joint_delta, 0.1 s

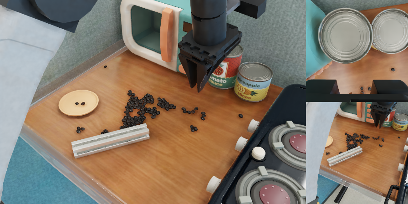R joints -2 128 109 -57 1 5, 451 -11 52, 24 -2 -97, -12 -99 -1, 15. Camera 51 -240 393, 58 49 -65, 64 -77 -1

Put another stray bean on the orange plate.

R490523506488498496499
